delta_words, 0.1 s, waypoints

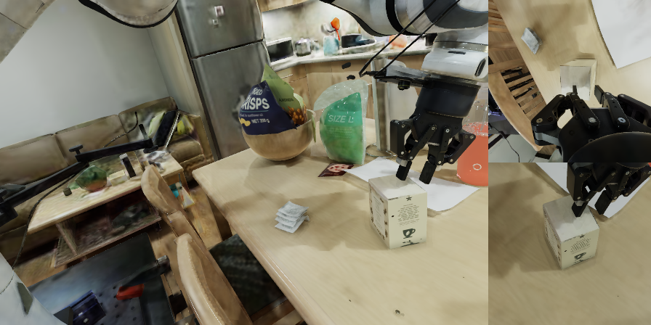R 245 287 455, -38 92 -5, 93 38 1, 40. Camera 416, -9 39 92, 97 23 0

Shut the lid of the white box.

R down 9 away 6 tipaway 2 ccw 1 tipleft 2 close 1
